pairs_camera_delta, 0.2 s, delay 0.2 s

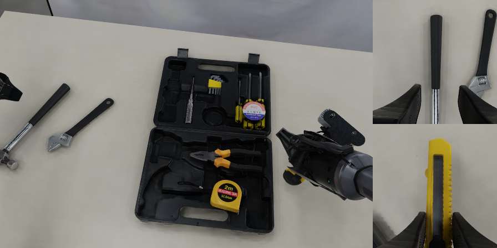R 252 80 712, 32 15 94, 64 69 -33, 24. L -374 -70 746, 33 29 90, 84 33 -42, 37. Camera 715, 0 -53 -85

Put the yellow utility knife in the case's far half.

R: position x=-41 y=-38 z=+0 rotation rx=-0.8 ry=-4.9 rz=-8.7 grip=-24 | L: position x=+0 y=+0 z=+0 rotation rx=+0.0 ry=+0.1 rz=+0.0 grip=+1
